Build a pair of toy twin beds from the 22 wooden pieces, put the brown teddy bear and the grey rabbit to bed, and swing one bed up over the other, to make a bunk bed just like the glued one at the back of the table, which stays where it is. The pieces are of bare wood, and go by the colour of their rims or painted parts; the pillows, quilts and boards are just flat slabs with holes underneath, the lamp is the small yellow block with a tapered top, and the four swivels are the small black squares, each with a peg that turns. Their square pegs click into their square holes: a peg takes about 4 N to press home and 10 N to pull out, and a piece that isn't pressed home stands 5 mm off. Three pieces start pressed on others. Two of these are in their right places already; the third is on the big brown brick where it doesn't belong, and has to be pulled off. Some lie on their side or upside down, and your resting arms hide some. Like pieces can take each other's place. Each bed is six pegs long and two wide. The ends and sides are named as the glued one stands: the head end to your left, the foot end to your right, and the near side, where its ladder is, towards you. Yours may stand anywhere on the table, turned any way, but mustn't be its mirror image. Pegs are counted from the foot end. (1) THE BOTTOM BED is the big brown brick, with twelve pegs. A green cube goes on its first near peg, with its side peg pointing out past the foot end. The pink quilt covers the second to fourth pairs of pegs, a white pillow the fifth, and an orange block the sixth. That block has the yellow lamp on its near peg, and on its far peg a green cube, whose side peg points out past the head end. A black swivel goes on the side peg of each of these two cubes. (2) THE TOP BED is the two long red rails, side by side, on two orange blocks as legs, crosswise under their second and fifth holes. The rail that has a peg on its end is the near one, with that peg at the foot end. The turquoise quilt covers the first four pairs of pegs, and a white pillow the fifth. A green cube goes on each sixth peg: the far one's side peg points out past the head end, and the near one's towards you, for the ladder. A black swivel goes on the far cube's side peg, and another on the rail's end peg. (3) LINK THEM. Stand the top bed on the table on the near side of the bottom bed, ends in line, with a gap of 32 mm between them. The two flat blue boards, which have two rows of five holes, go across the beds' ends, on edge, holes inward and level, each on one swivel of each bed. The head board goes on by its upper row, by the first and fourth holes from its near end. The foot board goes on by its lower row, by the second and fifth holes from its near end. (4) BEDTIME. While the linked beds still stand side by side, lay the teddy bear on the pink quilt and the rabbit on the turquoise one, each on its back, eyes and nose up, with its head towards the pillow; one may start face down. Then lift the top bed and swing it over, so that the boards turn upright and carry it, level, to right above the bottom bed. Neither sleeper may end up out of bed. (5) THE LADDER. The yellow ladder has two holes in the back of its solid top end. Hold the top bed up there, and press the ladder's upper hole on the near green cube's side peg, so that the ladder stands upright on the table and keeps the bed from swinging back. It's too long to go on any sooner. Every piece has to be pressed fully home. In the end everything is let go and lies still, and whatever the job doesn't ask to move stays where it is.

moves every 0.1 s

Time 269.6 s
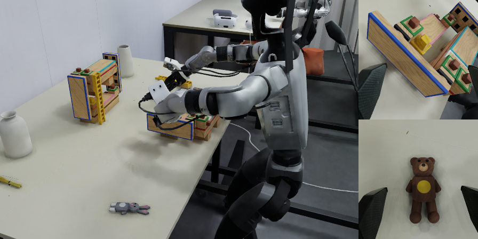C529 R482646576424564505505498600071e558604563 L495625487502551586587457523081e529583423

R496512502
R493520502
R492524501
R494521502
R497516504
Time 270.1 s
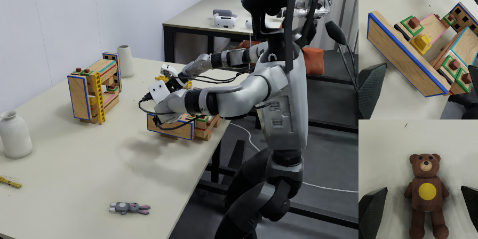C529 R479654576423564505506499600071e553607559 L495625487502551586587457523081e529583423

R500510504
R500507502
R500504500
R501503500
R501502499500499499460
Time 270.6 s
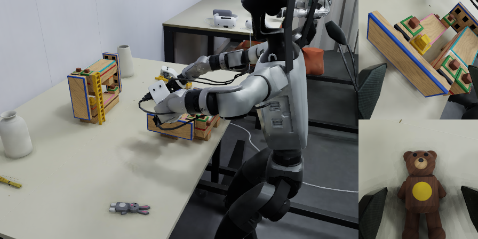C529 R478655577423564506506499600064e552607557 L495625487502551586587457523081e529583423

R500502498500499499460
R501502499500499499460
R501502499500499499460
R501502499500499499460
R501502499500500499460
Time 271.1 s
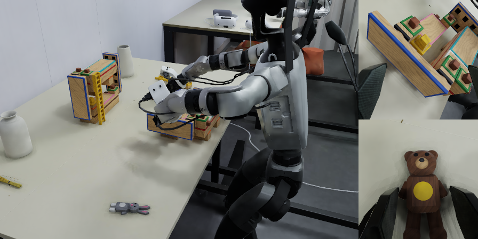C529 R478655577423564505505499600048e552607557 L495625487502551586587457523081e529583423

R501496499
R501490499
R501486500
R499484499
R499489499
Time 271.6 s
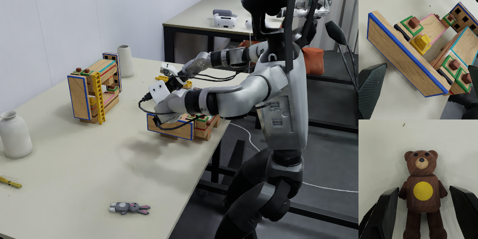C529 R479652577425566505504497600048e553605559 L495625487502551586587457523081e529583423

R498492499
R498494500
R498495502
R498495502
R498496502
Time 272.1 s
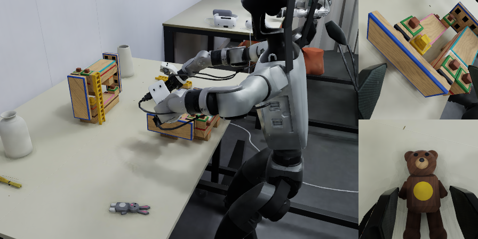C529 R479651577425566505505498600048e553605560 L495625487502551586587457523081e529583423

R498497500
R499498501
R499498500
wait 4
R501489490501493502490
R502479481502487503490
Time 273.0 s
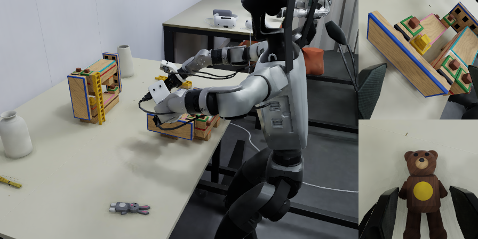C529 R478647576422563503502497600048e555604561 L495625487502551586587457523081e529583423

R506469457502474503490
R509465437502465503490
R517469424502457502490
R522474420501454501490
R531487422501452498490
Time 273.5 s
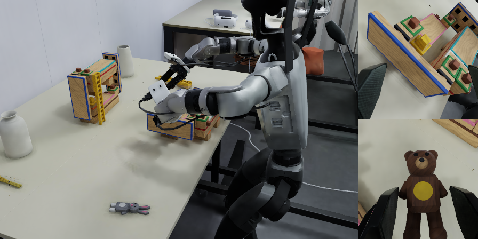C529 R484633550429560462449495586048e560597566 L495625487502551586587457523081e529583423

R537496424501452496490
R540510434501456495490
R541520442500460494490
R529523462499473495490
R517521480500485497490e497516494
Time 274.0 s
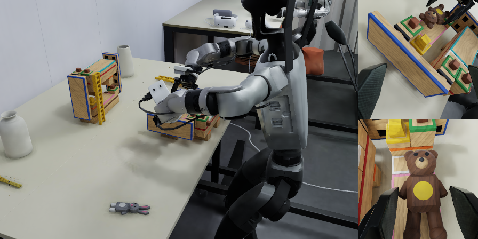C529 R498637524465563430411500545048e558598565 L495625487502551586587457523081e529583423

R507514494500494499490e499512496
R501505498
R498500501
hold
hold
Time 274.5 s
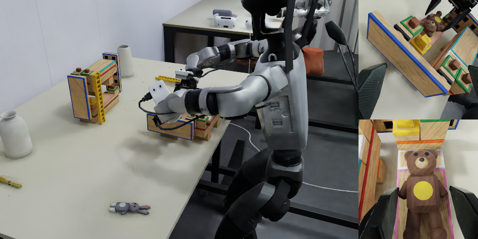C529 R499639523468563429409501542048e558600565 L495625487502551586587457523081e529583423

hold
hold
hold
hold
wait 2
R501503500
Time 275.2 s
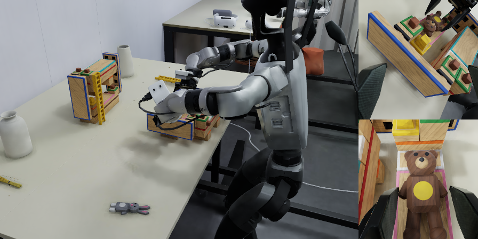C529 R499639523468563429409500542048e558601564 L495625487502551586587457523081e529583423

R500506501
R500509501
R500511501
R501509501
R500507500
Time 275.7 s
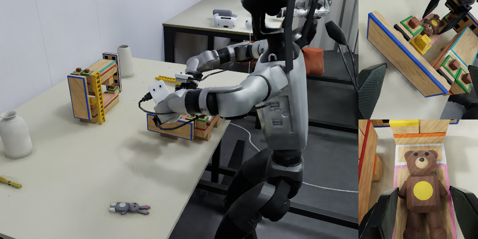C529 R499643524468563429409500542048e558602564 L495625487502551586587457523081e529583423

R500504500501500499514
R500502500501500499511
R501502501501500499509
hold
hold
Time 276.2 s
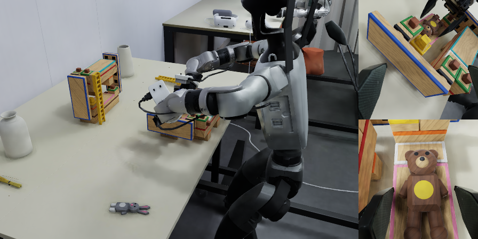C529 R499643523468563429409501542058e558602564 L495625487502551586587457523081e529583423

hold
R501492503
R502483506
R504477507
R504475506
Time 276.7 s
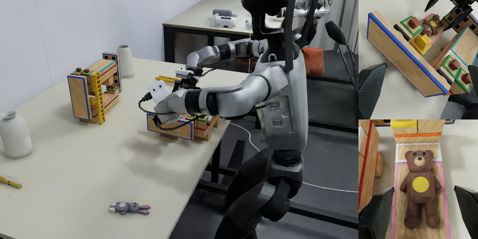C529 R500639526468565431409500541058e559599565 L495625487502551586587457523081e529583423

R503483502
R502491499
R501496498
R500497499
R499497500
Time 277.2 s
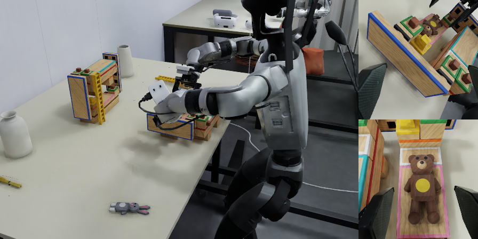C529 R500636526469564430409500541058e560598566 L495625487502551586587457523081e529583423

R499497500
hold
hold
hold
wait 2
L491506491498496503500
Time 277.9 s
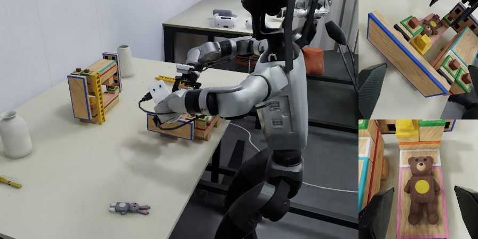C529 R500635526468564430409501541058e560598566 L495625487502550586587457523081e529583423

L482511482495492506500
L466521464492482511500
L456527451490475513500
L453526440491469513482
L455524437492466511482
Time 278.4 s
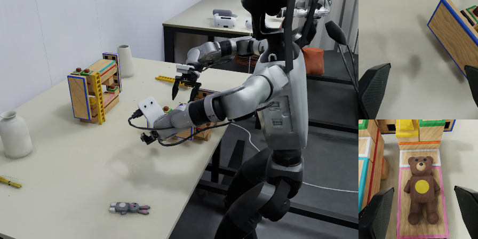C529 R500635526468564430409501541058e560598566 L480634470469558575580474553069e532583421

L461521431492463508490
L465519429492462506500
L472518425491461504500
L478517425490462502500
L487514433491468501500
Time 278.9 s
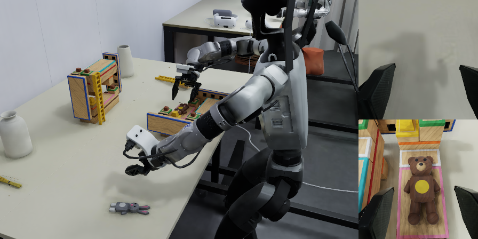C529 R500635526468564430409501541058e560598566 L467643441432561541542487590064e534583420

L492511442491473500500
L498510447492476499500
L500509449491477498500
L496500459493481501500
L481483475496485507500
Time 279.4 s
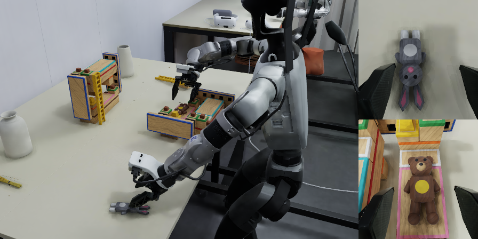C529 R500635526468564430409501541058e560598566 L468650419427568508509498600064e537585418

L489489483497490504500
L494493490498495502500
L499497494
L501500495
L502502495
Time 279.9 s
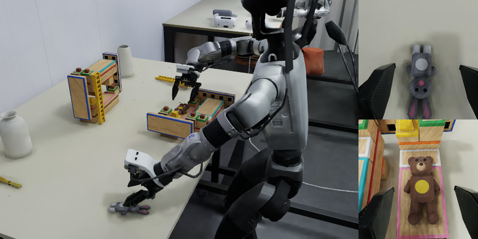C529 R500635526468564430409501541058e560598566 L466647417424565503503498600064e537586418

L503502495
L502501495
L501501497
hold
hold
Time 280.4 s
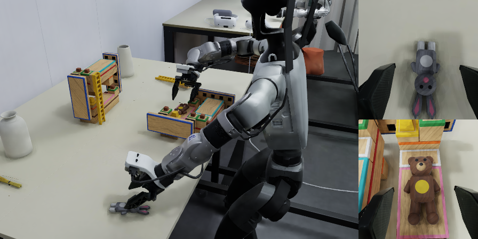C529 R500635526468564430409501541058e560598566 L466648415425566502502499600064e537587418

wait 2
L498505500
L496511500501501501500
L493518499
L493523499
L496522499
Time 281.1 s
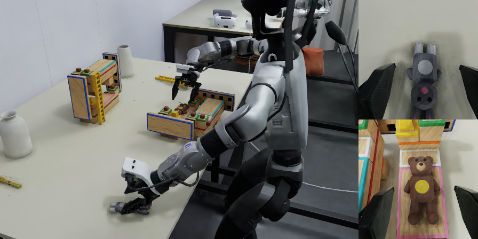C529 R500635526468564430409501541058e560598566 L463653416424565503502498600064e537594418

L497516497e500521502
L500511498e502515501
L499506500
hold
L500502502
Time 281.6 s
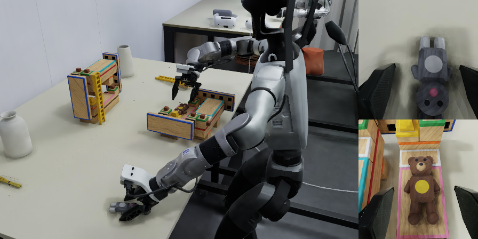C529 R500635526468564430409501541058e560598566 L463657415425566502502500600064e537599418

L500501504501501501460
L500501504501501501460
L500500503501501501460
L501501501500501500461
L501501501500501500461
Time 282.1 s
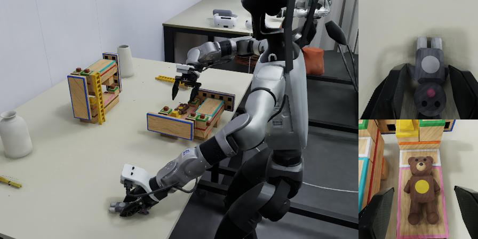C529 R500635526468564430409501541058e560598566 L463657416424565503503499600041e537599418

L501501500500500500461
L501495500
L500490500
L500485500
L499482499
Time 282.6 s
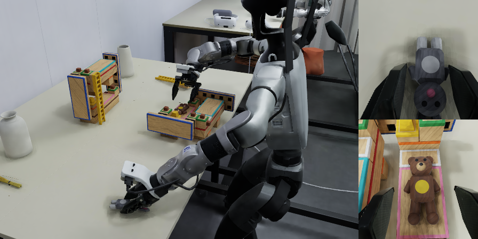C529 R500635526468564430409501541058e560598566 L463654416424565504504499600041e537597418

L499487500
L499493500
L498497499
L498497498
L499497498
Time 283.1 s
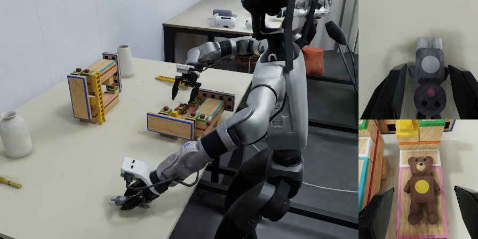C529 R500635526468564430409501541058e560598566 L463652416424565504504499600041e537595417

L499497498
L498497498
L499498499
hold
hold
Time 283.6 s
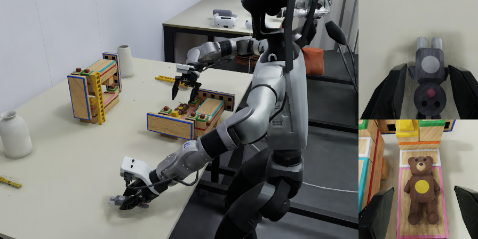C529 R500635526468564430409501541058e561597566 L463652416424565503503499600041e537594417

hold
hold
R505495513498510500500 L500491510503506497490
R509489525495519499500 L501482520506512495490
R518482547493534497500 L506472543510522492490
R523476557492543496500 L511469562513529490490
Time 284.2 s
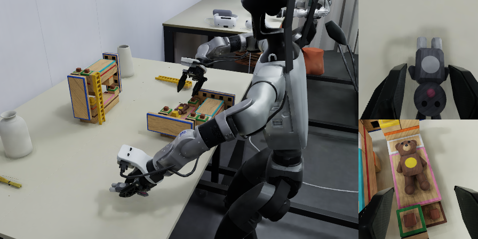C529 R505632541450563440425505566058e571593570 L463644425430568521520491598041e536589418

R528478568496548494500 L518469573514533490490
R528480564498545493500 L525473574513534490490
R527486567503541492500 L532475571510534491490
R529492572507539489500 L534472570509534494490
R525500561508530489500 L539473567507534496490
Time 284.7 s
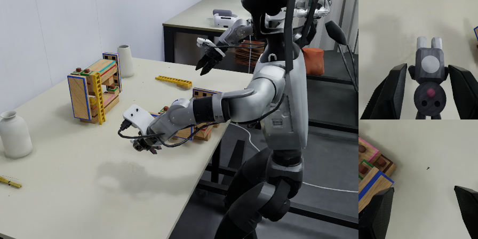C529 R518625572432572484481504598058e590577569 L474630457459567563562470572041e534584420

R522505551508523490500 L542473566506535498490e494507502
R514506529505512494500 L546475564505536501490e492511503
R509504516503506496500 L547475563504536503490
R505504507501503498500 L551480561503536506490
R504504506501502498500 L555487561502537507490
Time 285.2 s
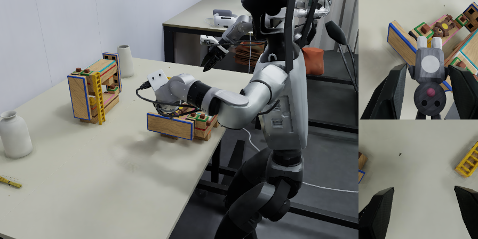C529 R522626581436577497494499600058e591575568 L494618487496559580591470527041e529588423

R503503505 L558499557499536510490
R503503504 L558503557499536513490
R503503503 L555515554498533516490
R502502502 L553522554498531517490
R501501502 L546533550499525517490
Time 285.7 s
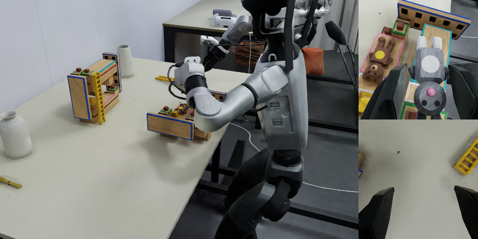C529 R523626581436577498495499600058e591575568 L519621513525561575597490476041e517598435

L538540545499519516490
L523537529499511511490
L512526518500507508490
L504513508501503505490
L504505505501502503490
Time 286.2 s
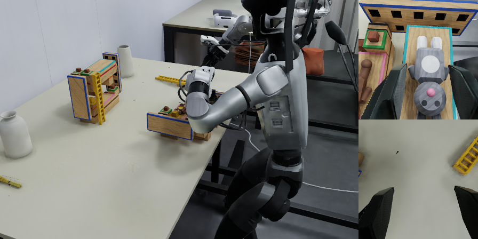C529 R523626582436577498496499600058e591575568 L526634522527565571593500464041e514605446

L503500504
L504499503
L505499503
L504498503
L503499502
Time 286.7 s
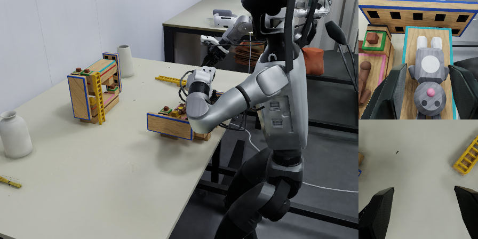C529 R523626582436577498496499600058e591575568 L527634523527565571593501464041e514606446

L502499502
hold
hold
hold
hold
L500503500499501500490
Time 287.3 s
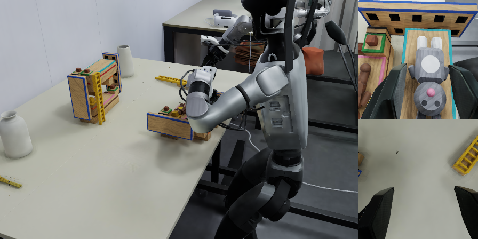C529 R523626582436577498496499600058e591575568 L527634523527565571593502463041e514606447

L500506499497501500490
L499510499496500500490
L499512499496500500490
L498510499
L499507499
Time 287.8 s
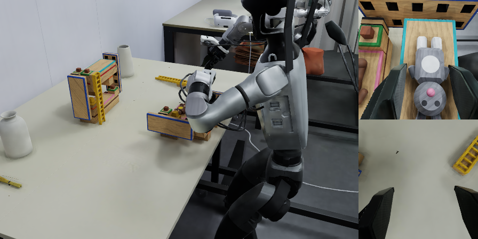C529 R523626582436577498496499600058e591575568 L526637523526569568593501463041e513606448

L500503500500500500514
L500502500500500499512
L501502499500500499510
L501502499
L501502499
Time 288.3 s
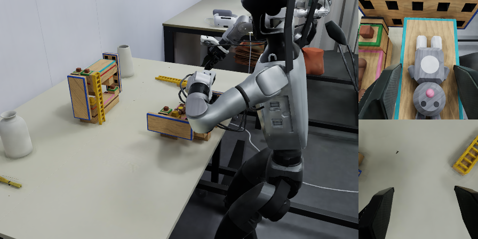C529 R523626582436577498496499600058e591575568 L526638523527568568593501462052e513606448

hold
L499492497
L498484494
L497477492
L498474493
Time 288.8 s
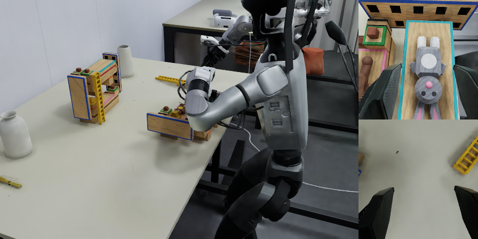C529 R523626582436577498496499600058e591575568 L525633521526569568593502463052e513604446

L499483496
L500491498
L500497499
L500497499
L500498500
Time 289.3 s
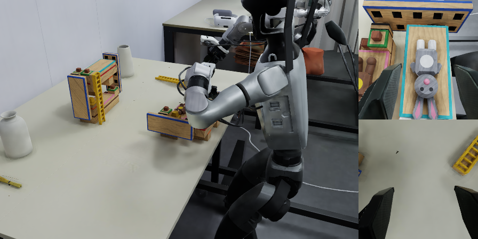C529 R523626582436577498496499600058e591575568 L526630520527568568593501462052e512602446

hold
hold
hold
hold
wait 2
R496505506501506505500
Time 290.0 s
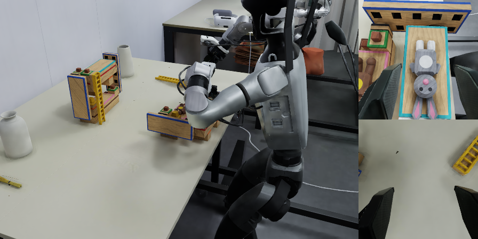C529 R523627582436577499496498600058e591576568 L526630520527568568593501462052e512602446

R492511512503512510500
R485520521505523520500
R479524529507531528500
R476528534508537533495
R476527537509539535495
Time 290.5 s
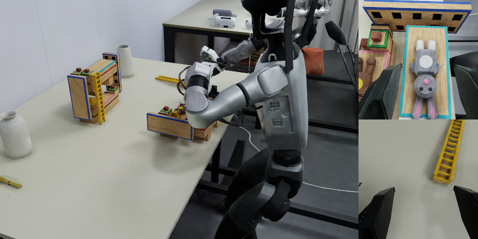C529 R516639592422553533537496593055e589587570 L526630520527568568593501462052e512602446

R481517537511533529500
R487513529509526522500
R495504520507515511500
R498498511505506505500
R499495504503501502500
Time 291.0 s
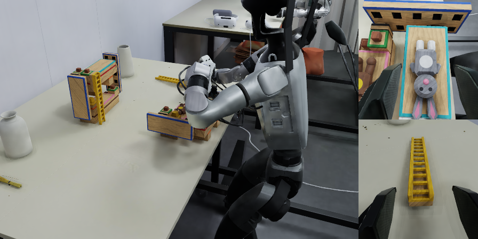C529 R512645601426530560563500577054e583605568 L526630520527568568593501462052e512602446

R498498498
R498498497
R498499497
R498499497
R498499498
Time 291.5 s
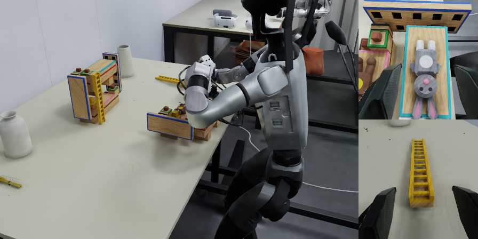C529 R512644601426529560563500578054e583606568 L526630520527568568593501462052e512602446

R499499498
hold
hold
hold
hold
R498506502 L491496491502492496500
